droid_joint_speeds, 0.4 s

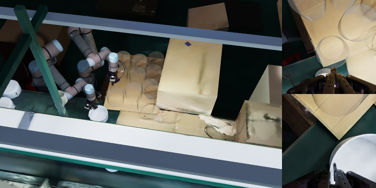R joints 135 -55 85 -120 -90 101, 385 350 61, 0 0 -100, 82 57 0, 10. L joints 125 -104 110 -100 -98 65, 280 535 285, 15 -9 -99, 50 87 0, 0. Camera 1832 776 2299, -58 0 -81, 1 100 0

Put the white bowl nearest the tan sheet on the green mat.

[0.00, -0.08, 0.00, 0.07, 0.00, -0.01, 1.00, 0.00, 0.00, 0.00, 0.00, 0.00, 0.00, 1.00]
